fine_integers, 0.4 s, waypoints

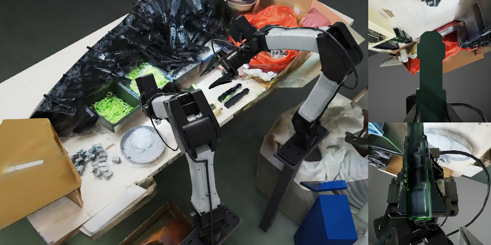R 317 -89 171, 28 84 -47, -93 11 -35, 44. L 355 -41 111, 5 -91 -40, 92 -11 37, 18. Camera -243 588 1083, 43 -44 -79, -70 -71 1
31695,-8935,17081,-15500,14155,5133,4381,35499,-4091,11090,16890,11763,-7011,1804

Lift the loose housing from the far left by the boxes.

32021,-8970,17543,-15531,14078,5026,4408,35516,-4122,11123,16882,11746,-7035,616
